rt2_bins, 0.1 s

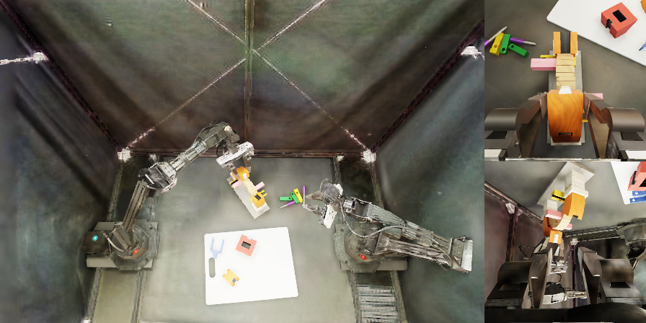R 116 -217 255, 35 74 -57, -91 42 0, 29. L 264 15 165, -45 -31 -84, -56 83 0, 40. Camera -210 14 1247, 44 1 -90, 1 -100 0

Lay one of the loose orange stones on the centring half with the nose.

0 128 128 128 128 128 128 120 128 128 126 128 128 128 255
